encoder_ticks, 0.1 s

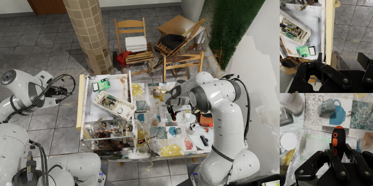R joints 14 41 -1 -120 12 148 -8, 478 -227 99, -24 5 -97, -14 99 8, 34. L joints 7 -39 21 -151 0 131 15, 387 514 526, 36 -8 -93, -14 98 -14, 89. Camera -137 34 1319, 56 1 -83, 0 -100 -1
2209,2515,2036,678,2189,3732,1959,34,2125,1599,2292,326,2046,3539,2213,89

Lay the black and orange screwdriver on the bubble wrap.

2189,2591,2058,716,2206,3782,1946,0,2125,1599,2292,326,2046,3539,2213,89
